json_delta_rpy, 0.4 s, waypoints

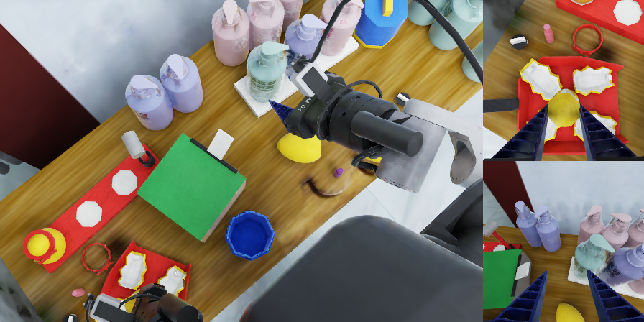R 349 -265 276, 81 11 -58, 14 -99 0, 56. L 261 212 81, 44 23 -87, 45 -89 0, 42. Camera 173 -1 1135, 15 -14 -98, -68 -73 0

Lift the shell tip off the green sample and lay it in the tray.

{"right": {"grip": 0.55}, "left": {"position": {"x": -0.2, "y": -1.8, "z": 11.3}, "rotation": {"roll": 0.1, "pitch": 0.0, "yaw": 0.1}, "grip": 0.35}}
